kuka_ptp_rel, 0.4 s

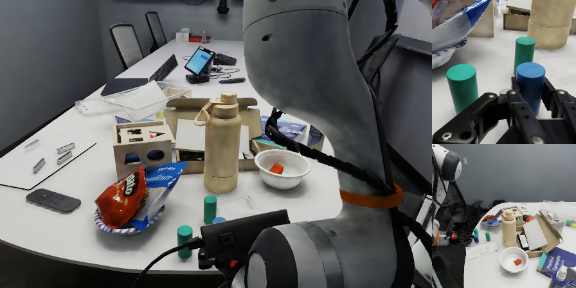R joints 24 47 37 -139 -100 80 -5, 362 220 41, 84 -47 -26, -49 -87 0, 29. Camera 71 569 457, 60 -67 -44, -73 -68 3

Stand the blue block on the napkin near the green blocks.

PTP_REL {A1 0.26, A2 0.19, A3 -0.16, A4 0.19, A5 -0.02, A6 -0.26, A7 0.12}
GRIP(4.7)
